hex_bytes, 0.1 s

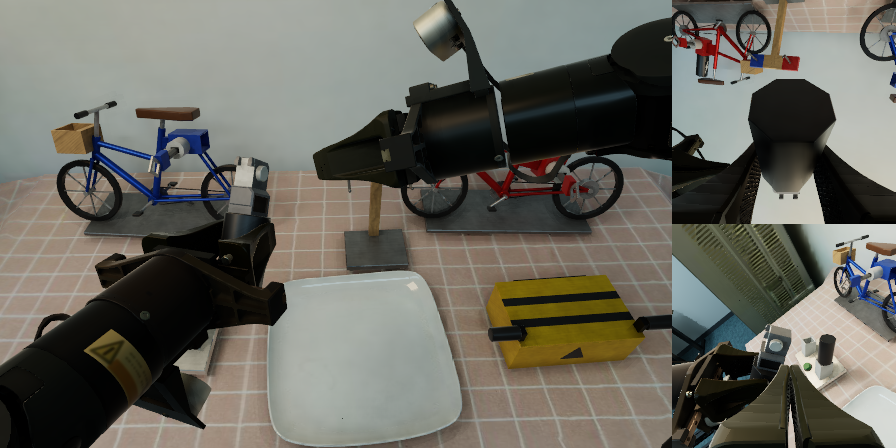R -7 212 276, -92 36 17, 34 49 80, 0. L -83 261 237, 37 30 88, -93 16 34, 36. Camera 541, -2 72 70, 100 2 0

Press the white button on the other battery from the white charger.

801805803800800800FFF800800800800800800FFF
